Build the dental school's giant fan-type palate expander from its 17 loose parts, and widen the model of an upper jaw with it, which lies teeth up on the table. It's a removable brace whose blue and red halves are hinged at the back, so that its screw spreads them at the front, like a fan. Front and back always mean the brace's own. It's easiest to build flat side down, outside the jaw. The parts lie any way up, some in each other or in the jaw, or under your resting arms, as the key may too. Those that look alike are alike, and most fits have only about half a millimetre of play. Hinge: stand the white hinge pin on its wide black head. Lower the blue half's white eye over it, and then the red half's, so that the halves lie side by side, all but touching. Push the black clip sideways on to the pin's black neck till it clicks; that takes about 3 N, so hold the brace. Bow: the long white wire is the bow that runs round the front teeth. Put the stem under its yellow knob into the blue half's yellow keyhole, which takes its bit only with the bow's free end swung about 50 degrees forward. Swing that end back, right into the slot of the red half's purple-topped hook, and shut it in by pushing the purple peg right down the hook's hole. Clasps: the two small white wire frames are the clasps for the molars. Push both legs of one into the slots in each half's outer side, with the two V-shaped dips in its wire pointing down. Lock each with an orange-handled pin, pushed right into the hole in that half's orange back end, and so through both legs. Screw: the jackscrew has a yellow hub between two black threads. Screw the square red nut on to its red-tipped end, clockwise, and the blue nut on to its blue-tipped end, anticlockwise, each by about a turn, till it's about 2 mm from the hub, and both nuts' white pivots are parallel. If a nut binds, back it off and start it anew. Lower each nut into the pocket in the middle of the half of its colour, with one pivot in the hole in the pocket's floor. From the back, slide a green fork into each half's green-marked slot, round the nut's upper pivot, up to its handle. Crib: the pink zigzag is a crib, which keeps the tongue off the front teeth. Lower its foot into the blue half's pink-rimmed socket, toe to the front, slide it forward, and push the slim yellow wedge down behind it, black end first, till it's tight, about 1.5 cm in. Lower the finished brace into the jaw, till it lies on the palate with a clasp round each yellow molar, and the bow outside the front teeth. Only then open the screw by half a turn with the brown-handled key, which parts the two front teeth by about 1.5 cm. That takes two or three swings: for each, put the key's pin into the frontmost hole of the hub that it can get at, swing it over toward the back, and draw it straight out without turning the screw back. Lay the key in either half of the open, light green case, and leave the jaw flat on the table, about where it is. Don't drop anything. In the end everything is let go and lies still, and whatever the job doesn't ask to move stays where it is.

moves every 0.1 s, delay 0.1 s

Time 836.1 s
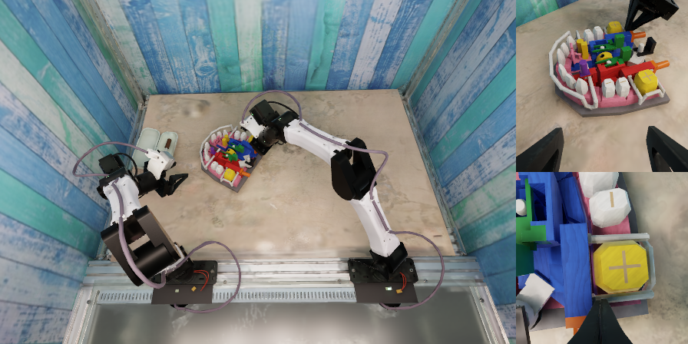C560 R493721401467588535561492579000 L434697361562547563571501430059

R475493474495491508500
R475493474495491508500
R475493474495491508500
R475493474495491508500
R475493474495491508500
R475493474495491508500
R475493474495491508500
R475493474495491508500
R500500500500500500500
hold
R498500498
R498499498
R498499498
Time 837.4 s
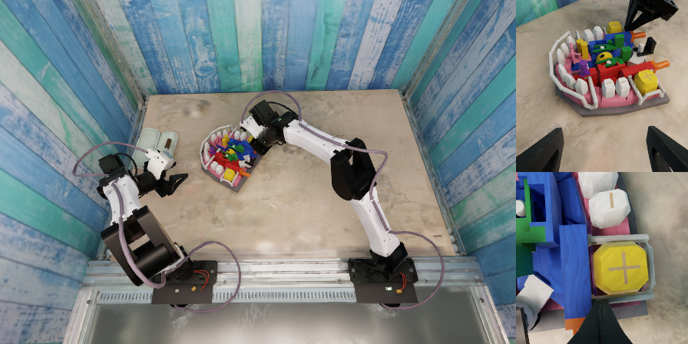C560 R493721401468588535561491579000 L434697361562547563571501430059

R498499498
R500498499
R503497500
R504494501
R505492501
R505489500498500501500
R505486500
R506483499
R507481499
R510480499
R513477502
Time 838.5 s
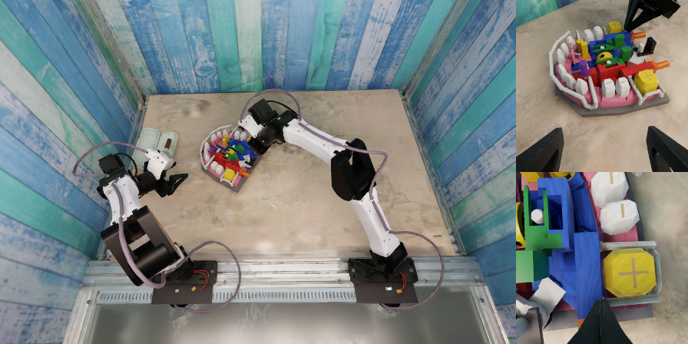C560 R490719399465588532559494581000 L434697361562547563571501430059

R516472508501503498500
R517470510502504498500
R518478510501504498500
R519487508500504497500
R520493507500504496500
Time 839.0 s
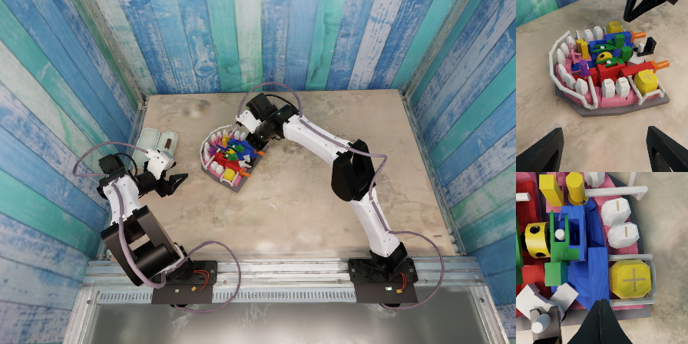C560 R489712399462587533558494581000 L434697361562547563571501430059

R520494507500504496500
R519493509500504497500
R519493509501504497500
R517493509501503497500
R514494508501503498500
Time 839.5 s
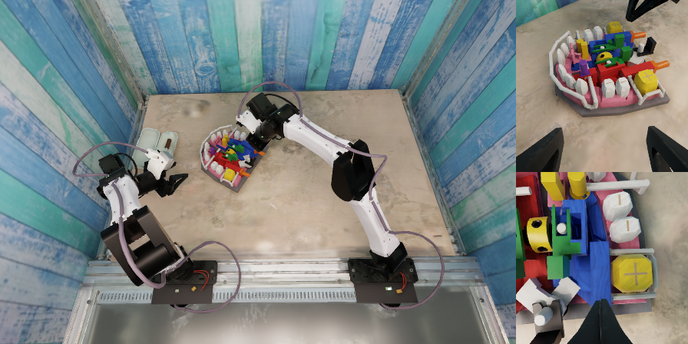C560 R490712398464588532558495581000 L434697361562547563571501430059

R511493507502502498500
R508494506
R504495503
R501495501
R500495500
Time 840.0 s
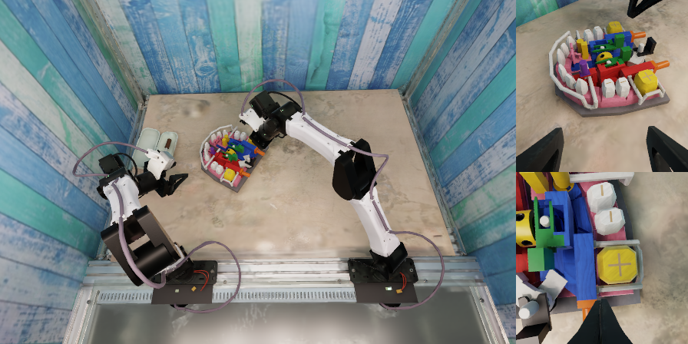C560 R493712400466588533560493580000 L434697361562547563571501430059

R499495500
R499495500
R499495500
R499495500
R499495500
R499496500
R499496500
R499496500
R499496500
R499496500
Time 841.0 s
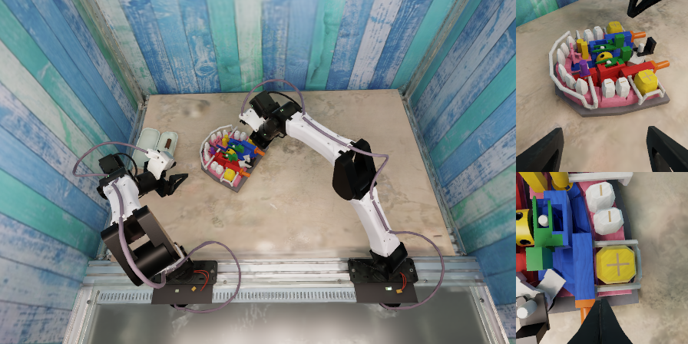C560 R493711400467588533560493580000 L434697361562547563571501430059

R499497500
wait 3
R490500492498498503500
R480500484497496505500
R476500479497495506500
R472501475496494507500
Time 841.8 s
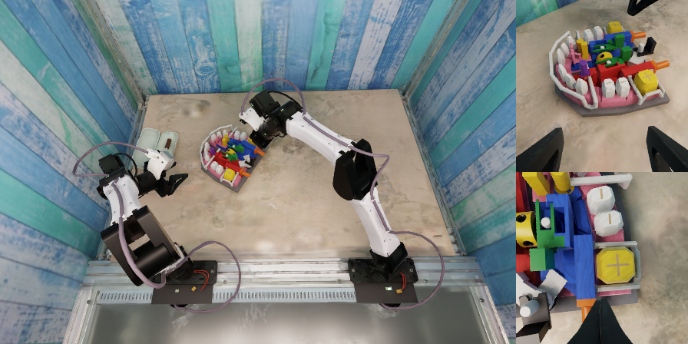C560 R492710399465588533559493581000 L434697361562547563571501430059

R472503475496494508500
R475507480496496507500
R484512488497498505500
R489515495498500504500
R492518497498500503500
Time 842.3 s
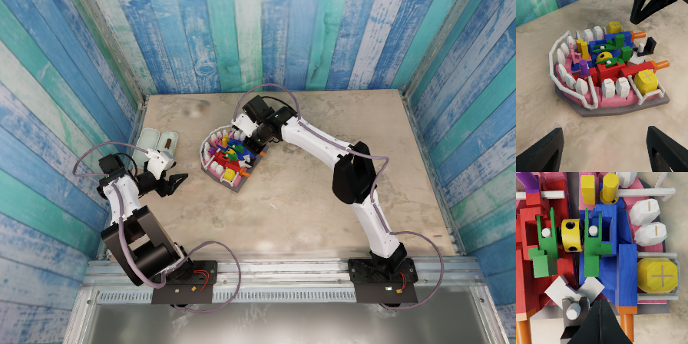C560 R486711393461587529554496584000 L434697361562547563571501430059

R492517498498500503500
R492513498498500504500
R492514498498500503500
R493517497498500503500
R493516497498500503500
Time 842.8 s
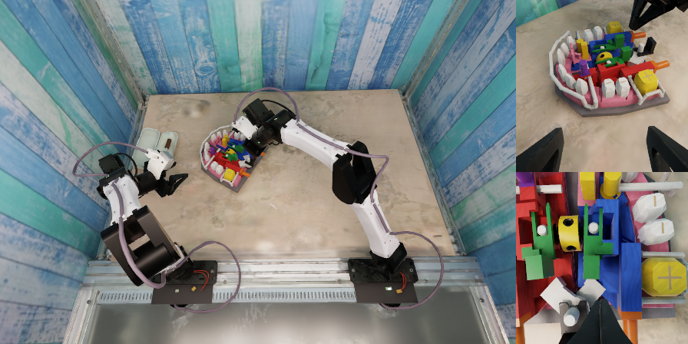C560 R486714393460587530554496584000 L434697361562547563571501430059

R493518496497500502500
R493516496497500502500
R493516497497500503500
R493516496497500502500
R494516495497500502500
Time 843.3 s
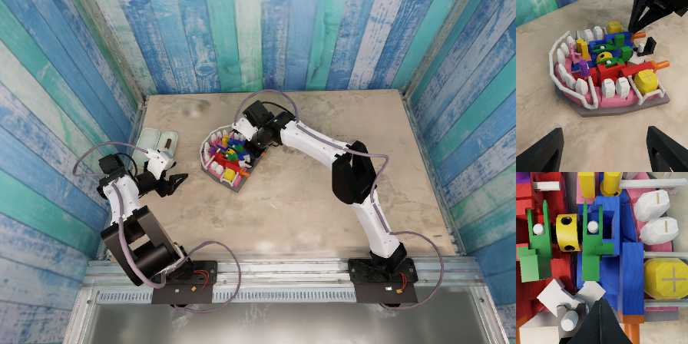C560 R485715393460587530554496584000 L434697361562547563571501430059

R494515496497500502500
R494515495497500502500
R494513496497500502500
R494514496497500502500
R495512496497500502500
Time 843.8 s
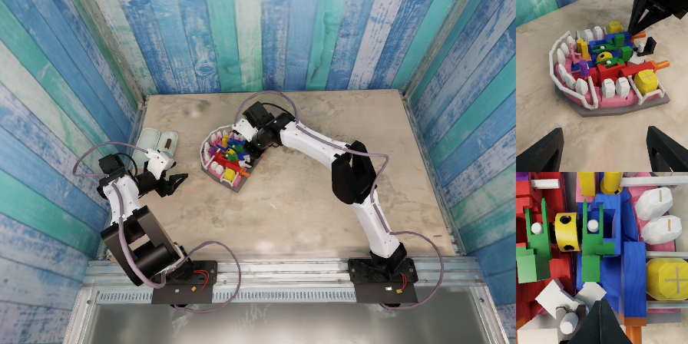C560 R485716393460587529554497584000 L434697361562547563571501430059

R495510496
R496508497
R498506499
R500506500
R501506500
